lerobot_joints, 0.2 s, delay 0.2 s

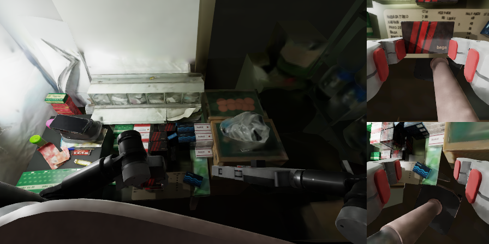R joints -96 97 -145 134 -3 -102 -147, 351 -102 209, 28 51 -82, 32 -85 -42, 106. L joints -90 -104 150 -99 8 111 -73, 270 199 68, 0 0 -100, 23 -97 0, 75. Torso joints 210. Base. Head 12 54. Camera 79 17 878, 56 12 -82, 21 -98 0
{"right_j1.pos": -95.6, "right_j2.pos": 97.2, "right_j3.pos": -144.5, "right_j4.pos": 134.1, "right_j5.pos": -3.2, "right_j6.pos": -101.7, "right_j7.pos": -146.6, "right_grip.pos": 100, "left_j1.pos": -90.0, "left_j2.pos": -104.5, "left_j3.pos": 150.4, "left_j4.pos": -98.5, "left_j5.pos": 7.7, "left_j6.pos": 110.8, "left_j7.pos": -73.4, "left_grip.pos": 71, "t1.pos": 210.0, "forward.pos": 0.0, "left.pos": 0.0, "turn_left.pos": 0.0, "pan.pos": 11.9, "tilt.pos": 53.9}

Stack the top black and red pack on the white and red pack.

{"right_j1.pos": -95.6, "right_j2.pos": 97.2, "right_j3.pos": -144.5, "right_j4.pos": 134.1, "right_j5.pos": -3.2, "right_j6.pos": -101.7, "right_j7.pos": -146.6, "right_grip.pos": 100, "left_j1.pos": -89.4, "left_j2.pos": -103.7, "left_j3.pos": 150.0, "left_j4.pos": -95.3, "left_j5.pos": 7.8, "left_j6.pos": 106.4, "left_j7.pos": -73.3, "left_grip.pos": 71, "t1.pos": 210.0, "forward.pos": 0.0, "left.pos": 0.0, "turn_left.pos": 0.0, "pan.pos": 11.9, "tilt.pos": 53.9}
